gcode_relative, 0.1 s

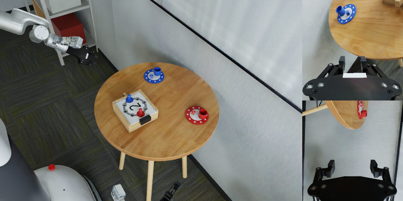R 453 -399 114, 85 35 -39, 38 9 92, 65. L 474 313 142, 73 -22 -65, -62 -60 -50, 27. Camera 223 -614 911, 35 56 -75, 86 -51 2

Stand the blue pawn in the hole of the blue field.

T1 G91 G1 X0.0 Y0.0 Z0.0 A0.0 B0.0 C0.0 S66.0
T2 G91 G1 X-0.6 Y2.4 Z0.3 A0.0 B0.0 C0.0 S28.3
